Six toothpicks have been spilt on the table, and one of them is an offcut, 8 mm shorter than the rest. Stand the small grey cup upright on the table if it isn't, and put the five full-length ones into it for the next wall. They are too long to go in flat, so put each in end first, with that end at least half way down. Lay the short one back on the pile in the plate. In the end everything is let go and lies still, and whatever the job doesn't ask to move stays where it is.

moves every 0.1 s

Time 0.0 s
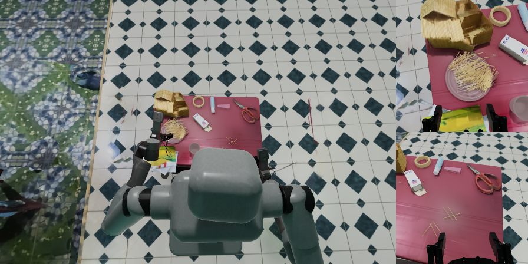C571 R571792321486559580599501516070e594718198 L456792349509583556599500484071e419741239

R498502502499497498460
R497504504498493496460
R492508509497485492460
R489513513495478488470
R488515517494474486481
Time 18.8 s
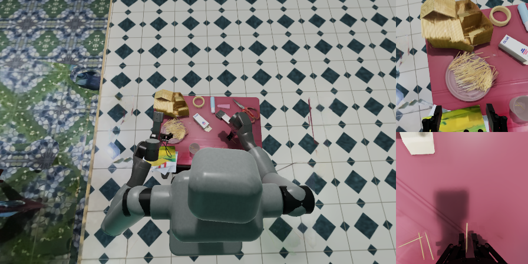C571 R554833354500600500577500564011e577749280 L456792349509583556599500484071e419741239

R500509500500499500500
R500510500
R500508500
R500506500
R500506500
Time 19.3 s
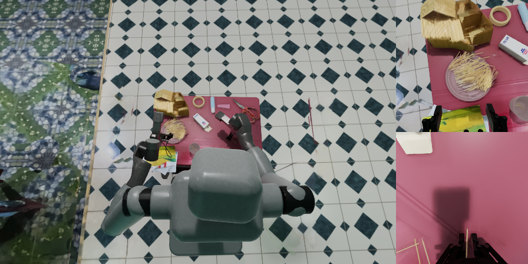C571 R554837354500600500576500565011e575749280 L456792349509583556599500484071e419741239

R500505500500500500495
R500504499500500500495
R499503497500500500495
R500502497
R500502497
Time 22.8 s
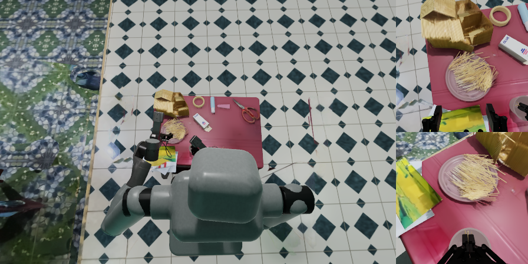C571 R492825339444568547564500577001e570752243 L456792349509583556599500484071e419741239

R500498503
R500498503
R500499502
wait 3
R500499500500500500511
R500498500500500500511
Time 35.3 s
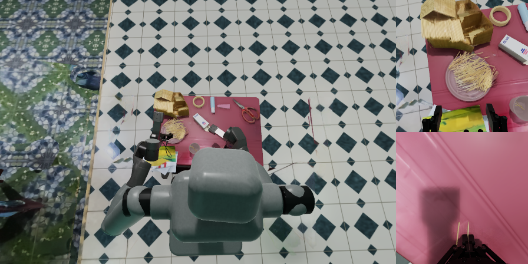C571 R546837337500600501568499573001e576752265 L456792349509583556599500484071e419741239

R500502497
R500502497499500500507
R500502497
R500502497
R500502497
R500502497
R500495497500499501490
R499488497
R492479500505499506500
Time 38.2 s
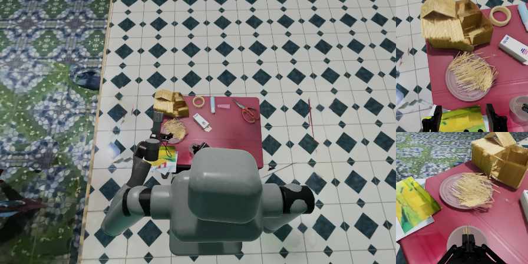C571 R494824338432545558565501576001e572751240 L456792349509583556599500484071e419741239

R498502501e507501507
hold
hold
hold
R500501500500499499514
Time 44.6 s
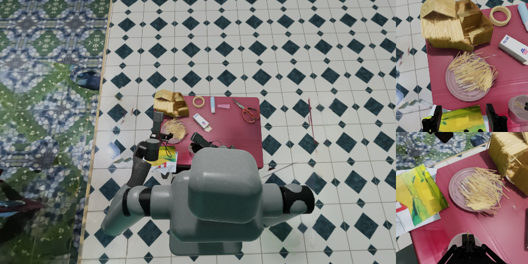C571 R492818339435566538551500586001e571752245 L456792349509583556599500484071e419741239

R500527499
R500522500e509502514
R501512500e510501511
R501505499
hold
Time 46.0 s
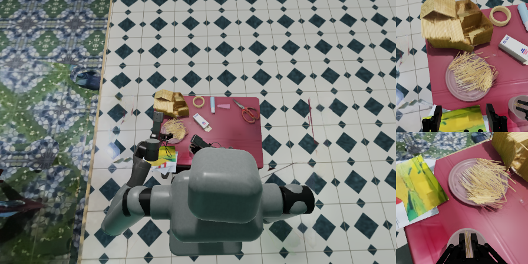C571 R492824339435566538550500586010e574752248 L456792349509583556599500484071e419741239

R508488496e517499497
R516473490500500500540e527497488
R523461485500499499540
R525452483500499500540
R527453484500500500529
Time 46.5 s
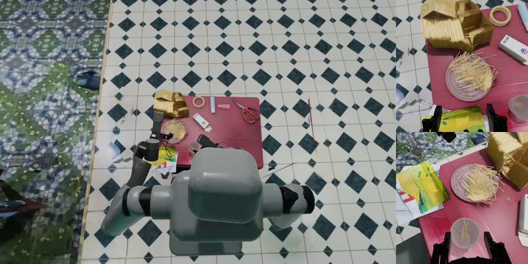C571 R501807334436567537550500587058e584750241 L456792349509583556599500484071e419741239

R520466488500501501517
R513478492500501501507
R507491495
R503497498
hold
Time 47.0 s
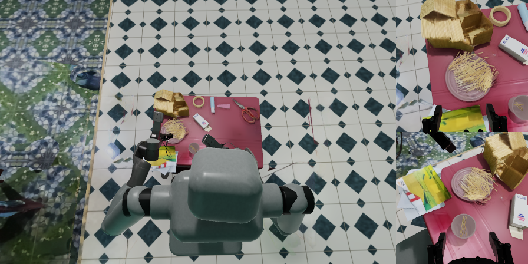C571 R505799331435566538551500586070e589748237 L456792349509583556599500484071e419741239

hold
hold
hold
hold
hold
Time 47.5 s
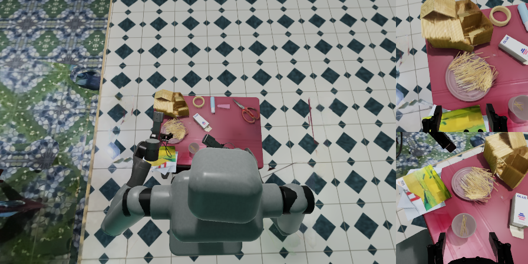C571 R506800331435566538551500586070e589748237 L456792349509583556599500484071e419741239

hold
hold
hold
hold
hold
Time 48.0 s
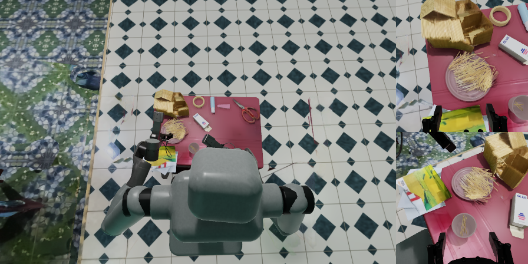C571 R506800331435566538551500586070e589748237 L456792349509583556599500484071e419741239

done
